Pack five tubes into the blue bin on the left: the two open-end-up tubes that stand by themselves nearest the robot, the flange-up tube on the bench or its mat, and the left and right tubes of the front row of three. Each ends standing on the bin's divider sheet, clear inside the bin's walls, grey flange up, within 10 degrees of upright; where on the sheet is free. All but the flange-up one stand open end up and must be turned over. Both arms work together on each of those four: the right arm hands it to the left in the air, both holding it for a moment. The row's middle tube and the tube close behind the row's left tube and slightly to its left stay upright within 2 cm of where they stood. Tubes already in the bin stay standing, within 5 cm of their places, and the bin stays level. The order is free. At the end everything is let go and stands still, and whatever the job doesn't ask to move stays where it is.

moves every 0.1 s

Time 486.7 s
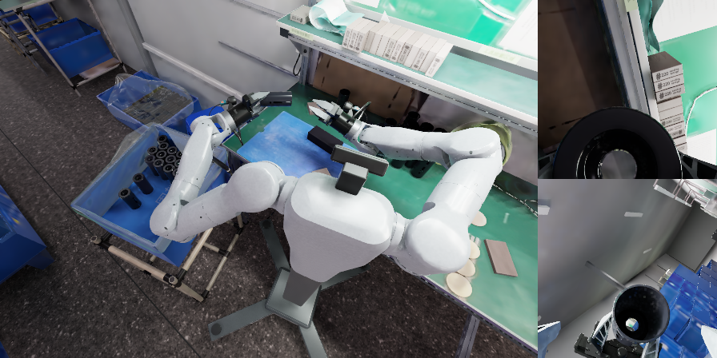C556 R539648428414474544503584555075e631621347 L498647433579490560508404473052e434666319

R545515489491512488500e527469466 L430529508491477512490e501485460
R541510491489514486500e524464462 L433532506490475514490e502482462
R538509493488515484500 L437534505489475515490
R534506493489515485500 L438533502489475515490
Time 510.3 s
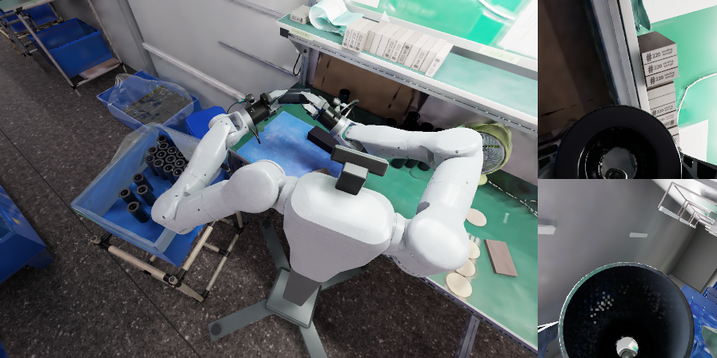C556 R527643433419465547498582558076e624627353 L517643433583483553501405469052e433667328

hold
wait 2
R507503496 L486501500
R514506491 L471501499
R524510487 L450507502498494502490
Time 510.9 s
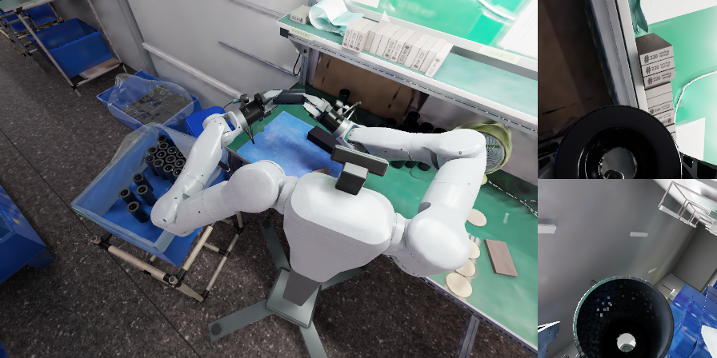C556 R530644431419465547498582558076e627627351 L510643432583484553501405470052e434667324

R530512484 L440513503496489505490
R536511481 L434524504492481509490
R540508478e520487481 L433532503490476513490
R539501480e518482480 L438534501489474514490e506484455
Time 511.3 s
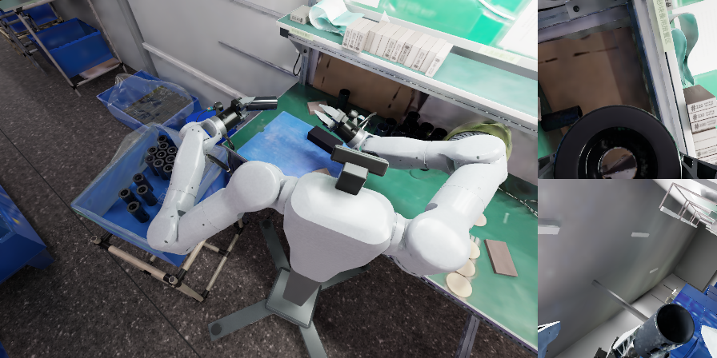C556 R544648423419465547498582558076e634625345 L484653434566502575521404484052e436665309

R534496482 L442534501489474514490e506483462
R528492484 L445535497488475516490
R525493487 L444534495488476516490
R518494490 L443533491488477517490
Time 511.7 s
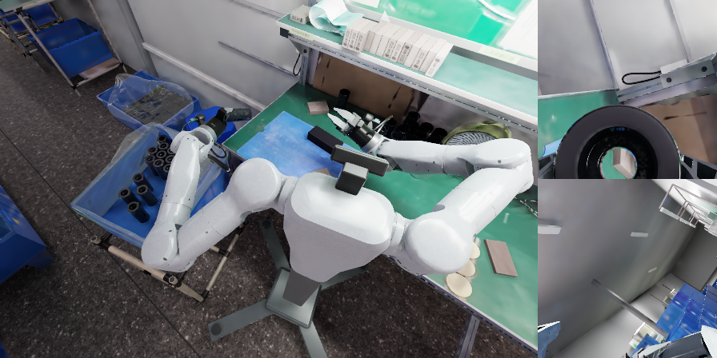C556 R554646417419465547498582558076e640620338 L461667433533528590543411512052e439659297

R515495492 L442533488488477517490
R508497495 L440532484487478518490
R503499499e498494500 L440532480486480519490
Re497495503 L439531476485481520490e506501492
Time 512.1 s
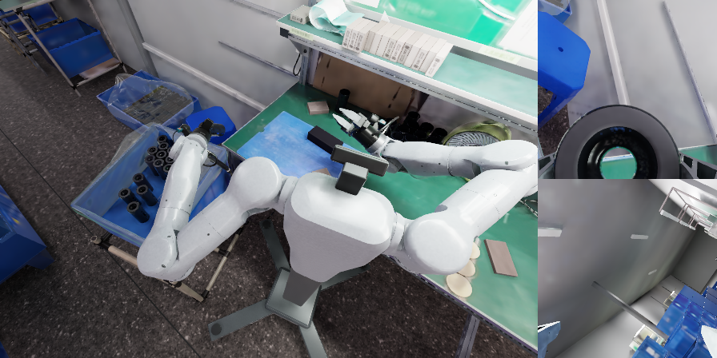C556 R558645416420465548498582558076e642619335 L439679427499547588555427539052e440654292

L439531473485481520490e506506495
L441528470486482518490
L442530466484482518490
L442530460483482519490e502502498
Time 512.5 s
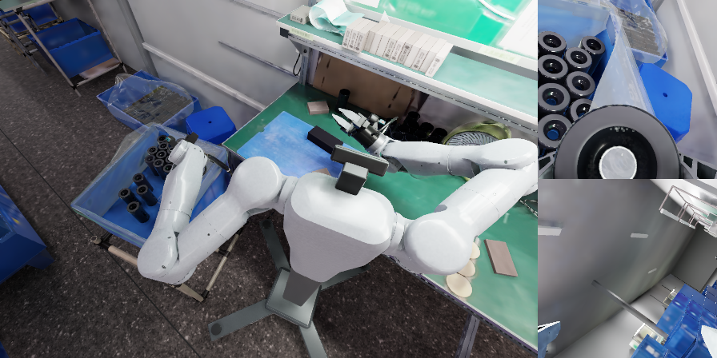C556 R557645416419465547498582558076e641618336 L411693412456560567557460572052e441654290

L446529457483484518490e504508499
L449531457483484515490
L449534457482485513490
L457544467483489504490e495508512
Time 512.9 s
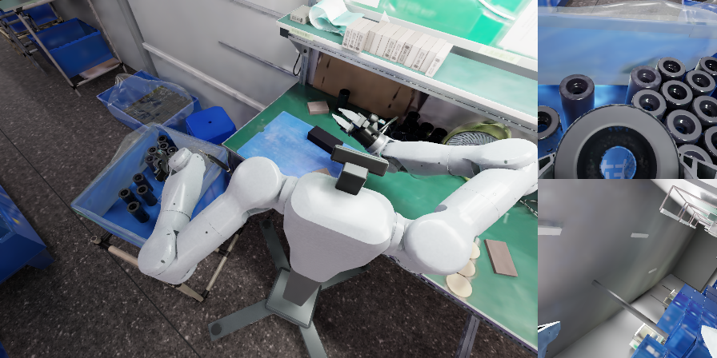C556 R557645416419465547498582558076e641618336 L390706395433562540545491589052e440655292

L462552476484492497490e494513518
L474554491488496489490
L482554500490498484490
L487548503493499487490
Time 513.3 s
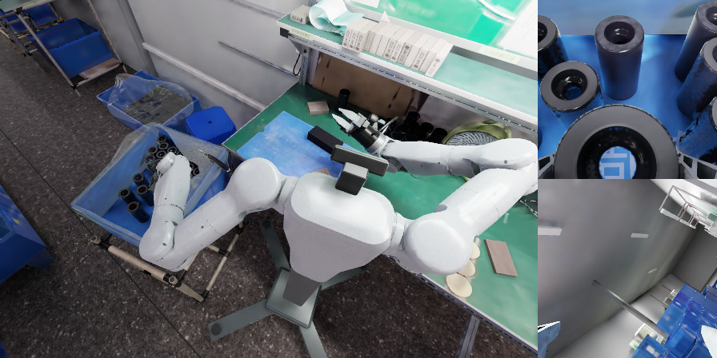C556 R557645416419465547498582558076e641618336 L380727392442578525539499592052e437659301

L490542504495500490490
L495536502496500493490
L495528501497499496490
L498521501498500497490
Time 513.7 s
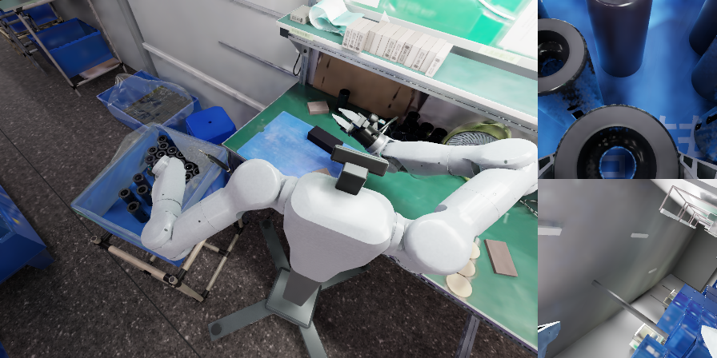C556 R557645416419465547498582558076e641618336 L378740393450584521539500592052e435661308

L498515500
L499508499
L499503499
hold
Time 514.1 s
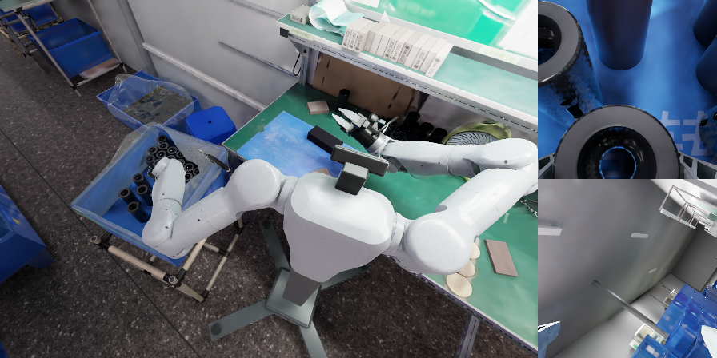C556 R557645416419465547498582558076e641618336 L378743393451585521539500592052e435662309

hold
L499501499500500499516
L499501499500500499516
L499500500500500500512
